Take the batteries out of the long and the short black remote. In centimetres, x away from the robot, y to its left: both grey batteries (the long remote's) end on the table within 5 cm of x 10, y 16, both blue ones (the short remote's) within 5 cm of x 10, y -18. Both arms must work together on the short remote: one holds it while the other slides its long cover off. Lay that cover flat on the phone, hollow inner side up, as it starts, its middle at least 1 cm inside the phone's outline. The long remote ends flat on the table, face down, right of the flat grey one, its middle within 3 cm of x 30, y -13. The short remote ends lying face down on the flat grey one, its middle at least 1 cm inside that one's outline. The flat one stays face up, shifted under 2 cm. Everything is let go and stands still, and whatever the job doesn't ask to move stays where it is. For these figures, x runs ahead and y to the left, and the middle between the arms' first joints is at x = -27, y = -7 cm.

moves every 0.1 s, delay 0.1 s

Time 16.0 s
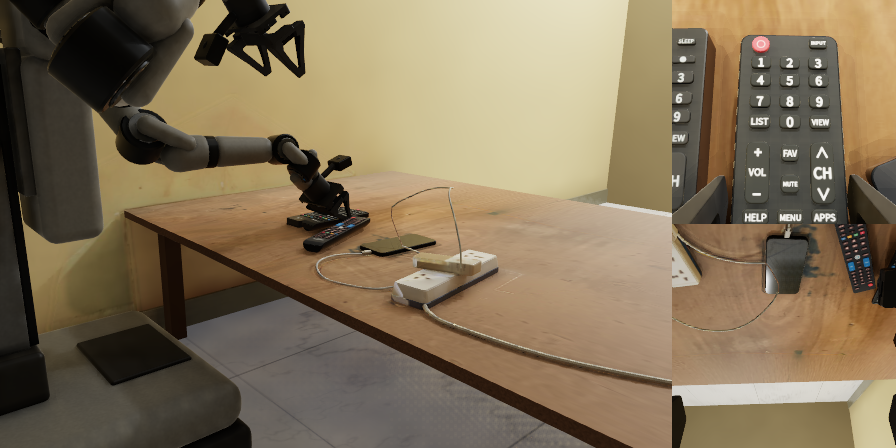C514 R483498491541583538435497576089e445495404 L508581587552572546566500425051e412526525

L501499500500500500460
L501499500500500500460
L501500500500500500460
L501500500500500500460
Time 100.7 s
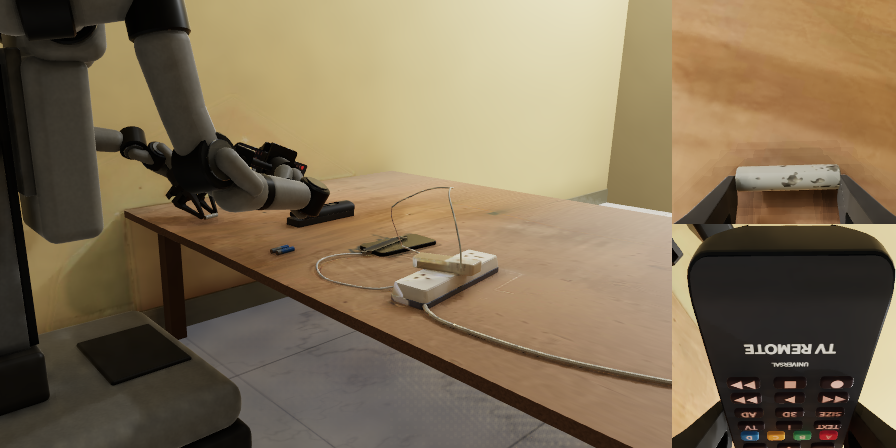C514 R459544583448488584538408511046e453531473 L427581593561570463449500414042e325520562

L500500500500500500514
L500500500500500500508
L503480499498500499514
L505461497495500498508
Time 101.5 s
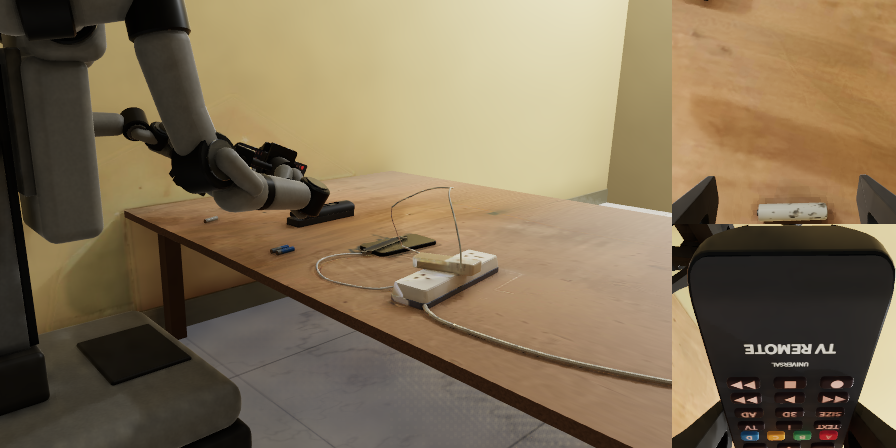C514 R459544583448488584538408511046e453531473 L431565592565563456449493415059e325519563

L524454486480501489500
L523455486480501489500
L521459484479501490500
L521460485480501490500
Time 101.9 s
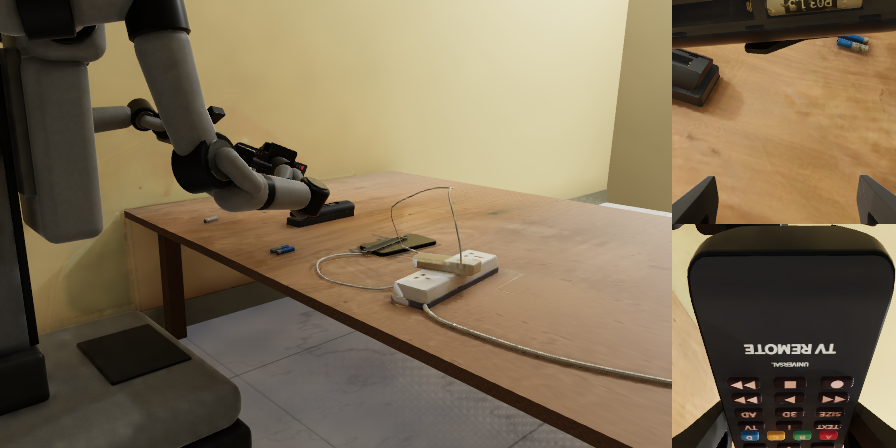C514 R459544583448488584538408511046e453531473 L439549588571543444447481417059e330521564

L520468485484501492500
L518476485488501493500
L512486487492501496500
L508491491494501497500
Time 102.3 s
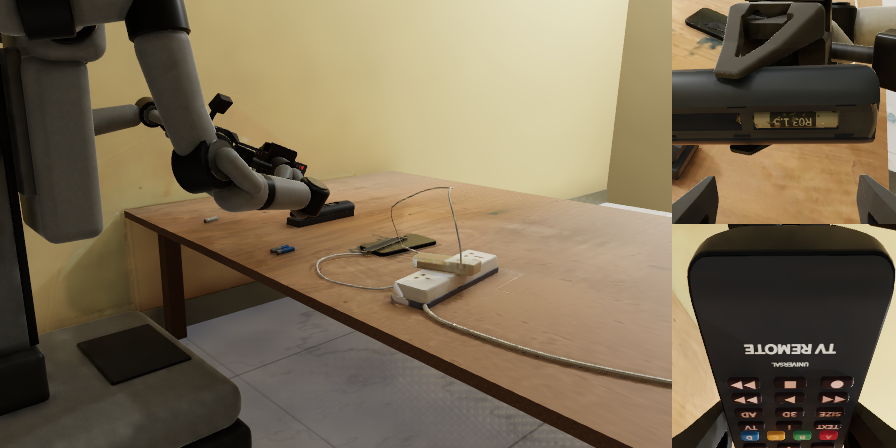C514 R459544583448488584538408511046e453531473 L446541583574529439445474421059e334524564

L506493492495501498500
L506493492496501498500
L505494494497500498500
L505495494497500499500
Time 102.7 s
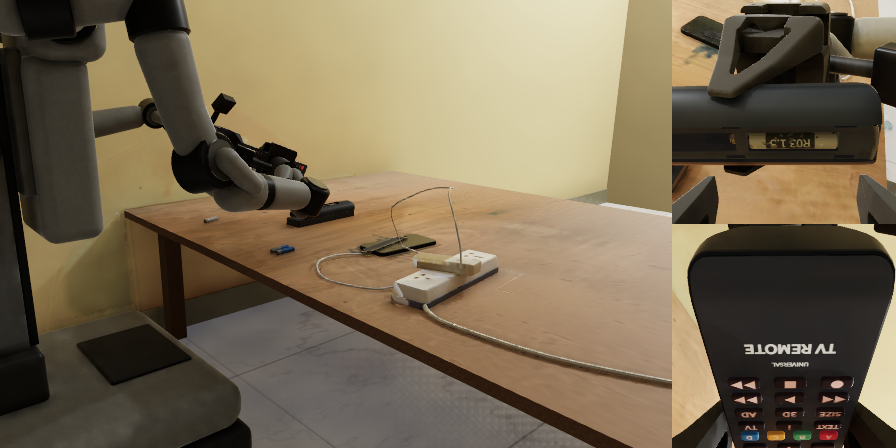C514 R459544583448488584538408511046e453531473 L448541582574527439445473421059e336525564

L504495494497501499500
L502495495497501499500
L501494497497501499500
L501495497497501499500
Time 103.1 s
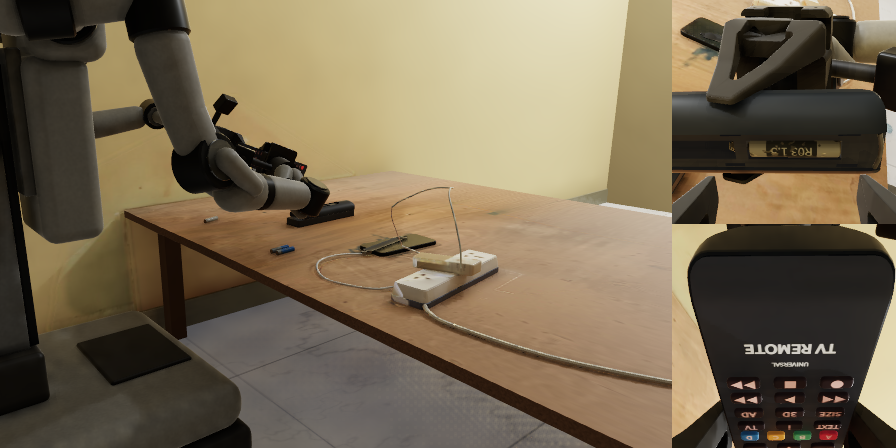C514 R459544583448488584538408511046e453531473 L449541581574527438445472421059e336525564

L501495497497501499500
L501495496497501499500
L500495497
L500496497
L500498499
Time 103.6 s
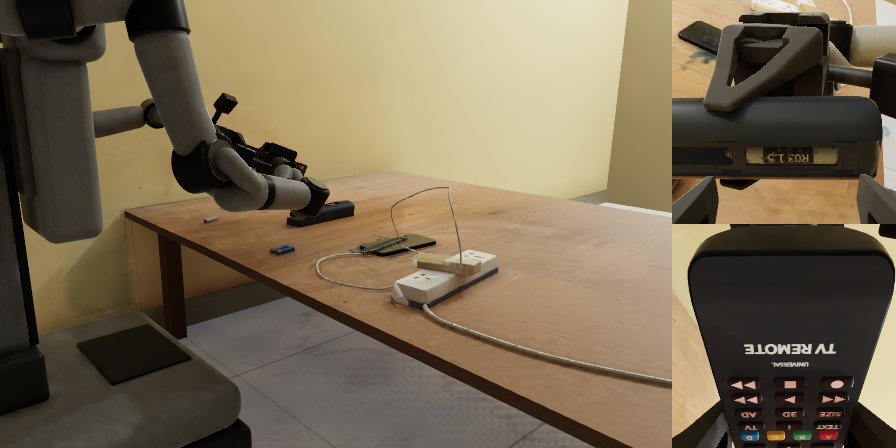C514 R459544583448488584538408511046e453531473 L449540581574525438444471422059e336525564

hold
hold
hold
hold
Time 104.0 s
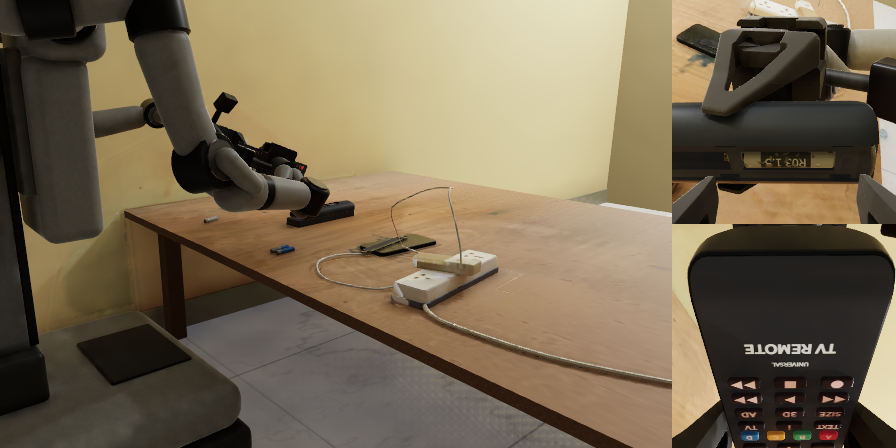C514 R459544583448488584538408511046e453531473 L449539580574525437444471422059e336525564

L503502495
L506504492
L505504495500501500500
L505503499
L505503500
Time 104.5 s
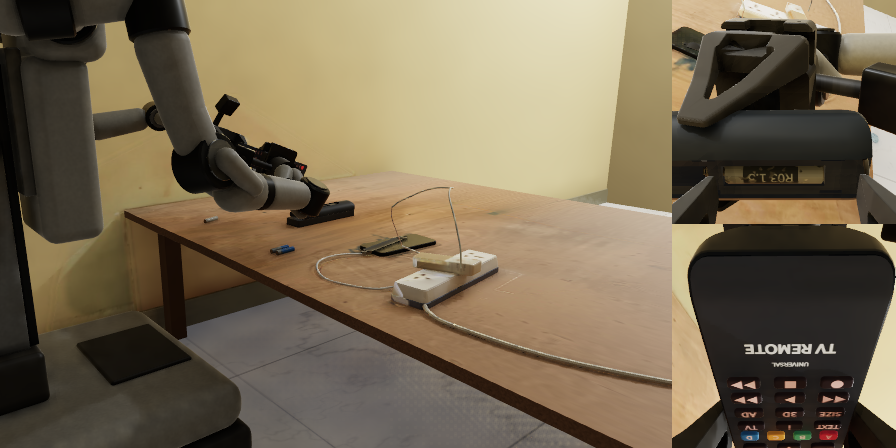C514 R459544583448488584538408511046e453531473 L451540577573522435442469424059e337525564

L505505499
L503505501503499500500
L504505501503499500500
L504506501503499501500
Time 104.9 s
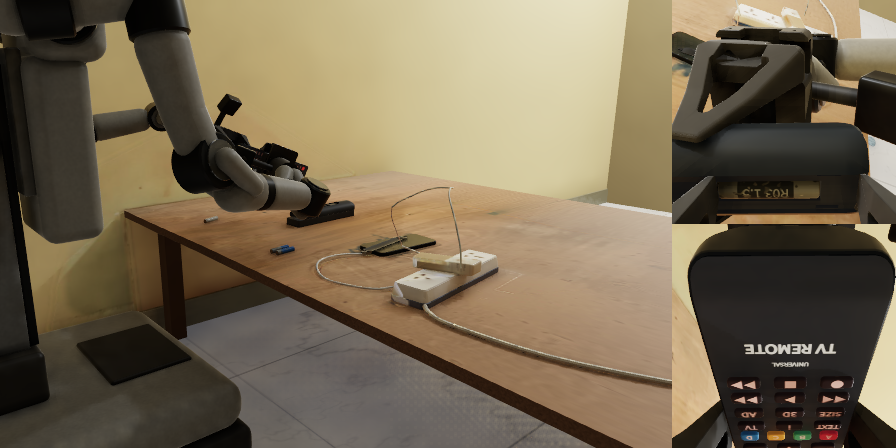C514 R459545583448489585538408511046e454531473 L452540576573521435442469425059e338526564

L505507499503499501500
L504507500504499501500
R498500501 L503507501504499501500
R497499502 L502506501504499501500
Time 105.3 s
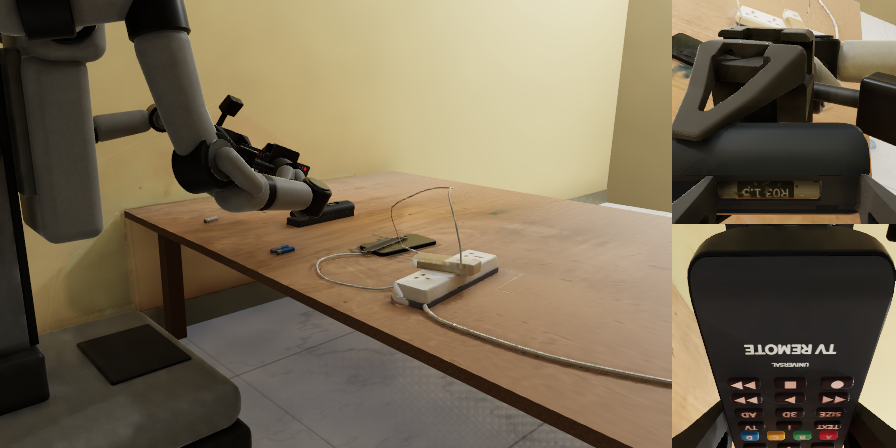C514 R460545582449489585538408511046e454531473 L453540575573521435442468425059e338526564

R497499502 L502506501504499501491
R497499502 L502506501504499501491
R496499502 L502506501504499501489
R497499502 L500504499502500501495
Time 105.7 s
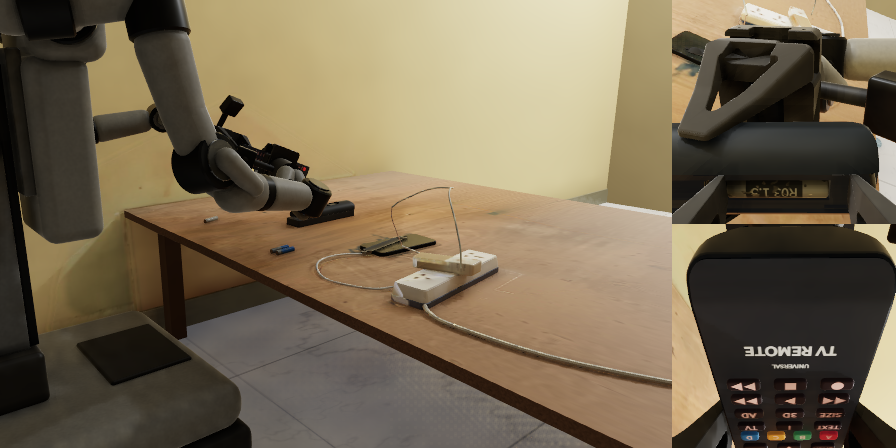C514 R460545582449489585538408511047e454531473 L454541576574522436443469424050e339526564

R497499502 L500504499502500501488
R498498502 L500502498501501501490
R498499502 L500502498501501500494
R499499502 L500502497501501500495
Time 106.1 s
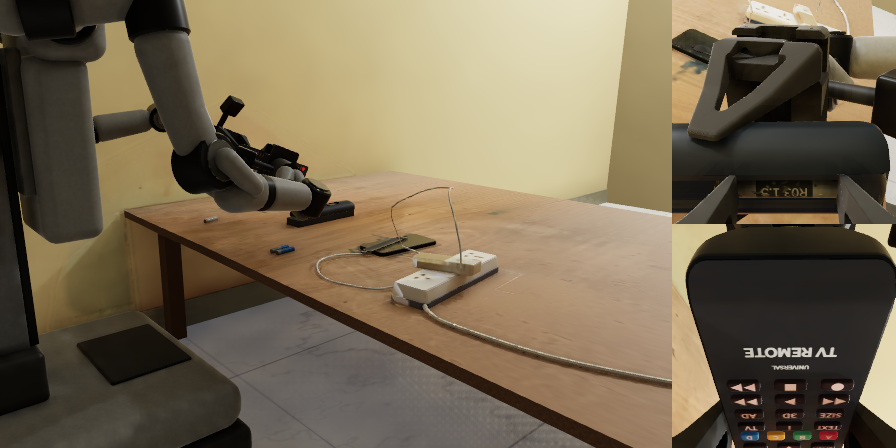C514 R460545582449489585538408511047e453531473 L454541577574523437444470423040e339526564

R498499502 L499502497
R498498502 L499502498
R498498502 L500501498
R498498502 L500501498
R498498502 L499502498
R498498502 L499502498
R498498502 L494500502501501500520
R498498502 L489498507501501500520
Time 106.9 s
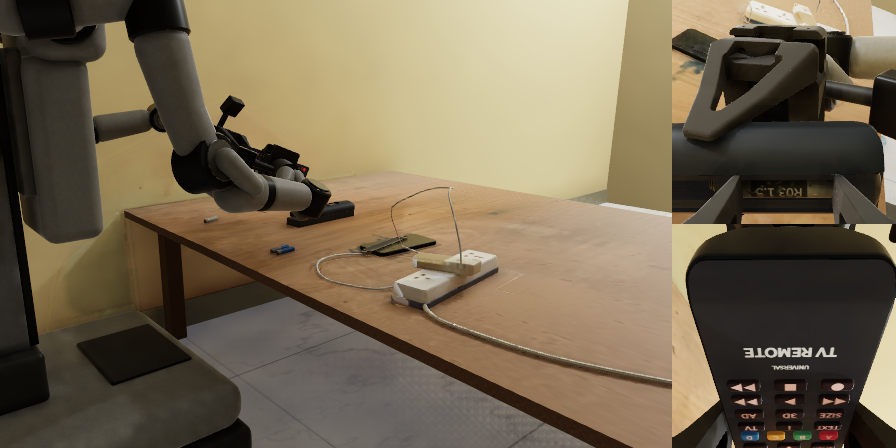C514 R460545583449489585539408511047e453531473 L454541576574523437443470423041e339526564

R497498501 L491499507501500501513
L493501507
R502500499 L493500505
R502500499 L495501503
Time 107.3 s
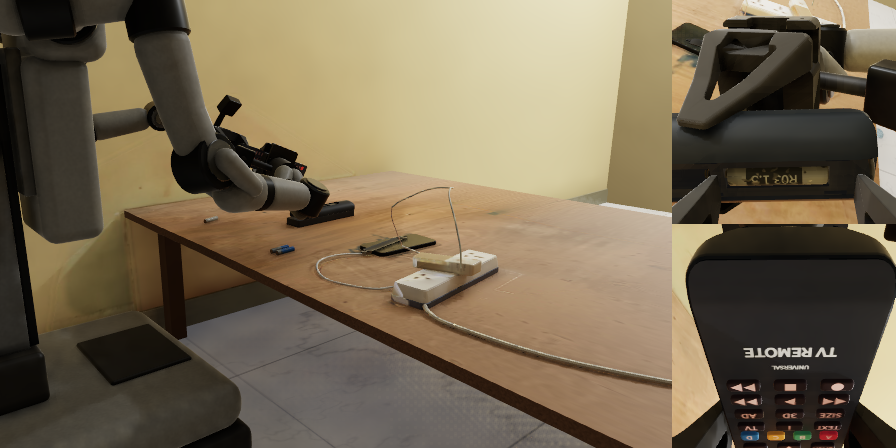C514 R459545583448488585539409511047e453531473 L451541578573525436443471423057e337525564

R501501499 L499501500
L503501498
L504501497
L505501498
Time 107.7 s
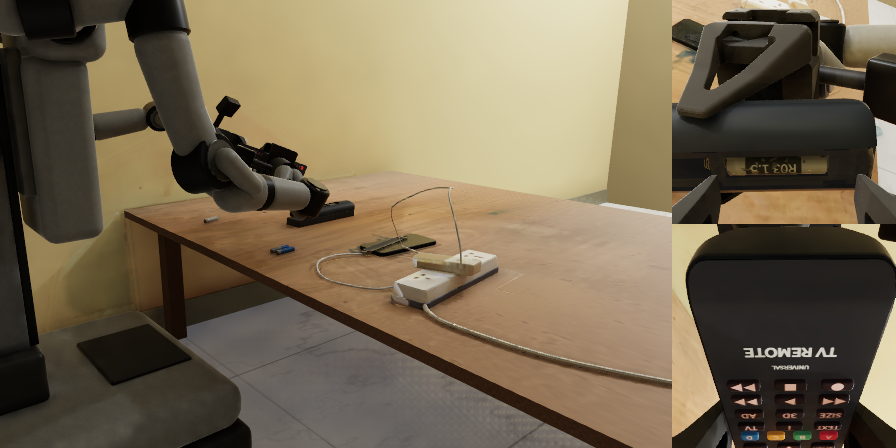C514 R459545583448488585539409511047e453531473 L451542577572525436443470424057e337525564

L503499502
L503499501
L504500500
L505501499
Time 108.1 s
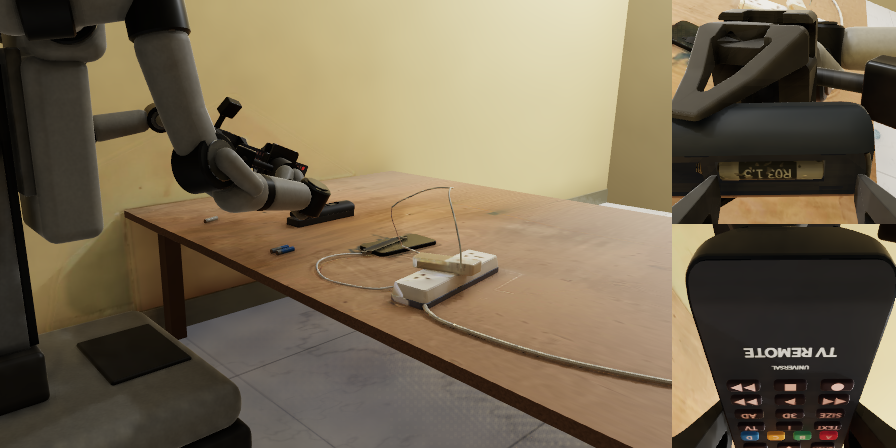C514 R460545583449488585539408511047e453531473 L452542576573524436443469424057e338526564

L505501499
R497500501 L504500499
R496499502 L503500500
R496499502 L502500500501500499494
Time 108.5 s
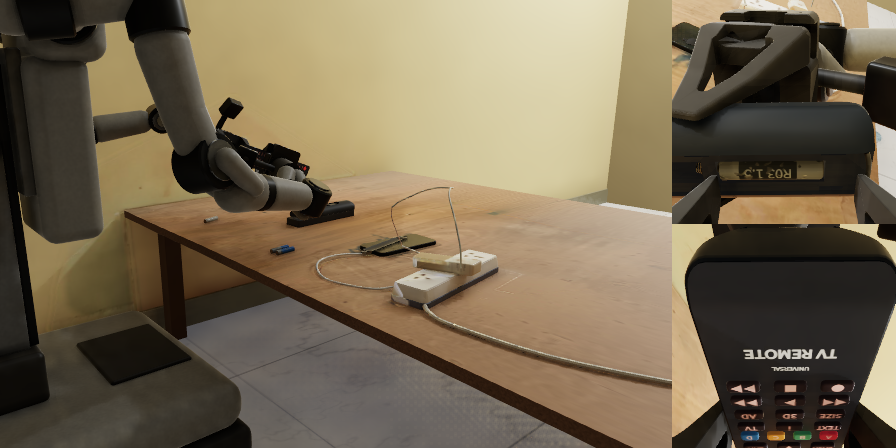C514 R461545583449489585539408511047e454531473 L453542576573524436443469424057e338526564

R496499502 L502500501501500499494
R495500501 L502501501501500500490
R494499501 L501501501501499500494
R495499502 L501500501501499500488
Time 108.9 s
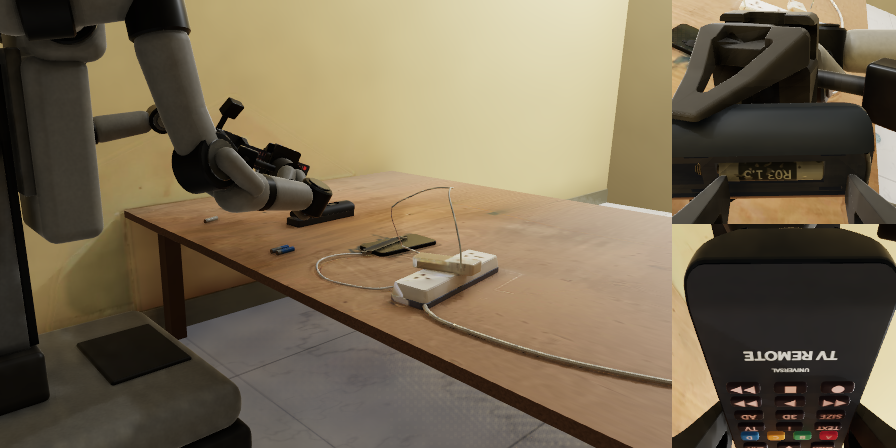C514 R461545583449489586538408511047e454531473 L453542576573523436443469424046e338526564

R495499502 L501500500501500500491
R494499501 L501500501501500499495
R493499501 L501501502
R493499501 L500502502
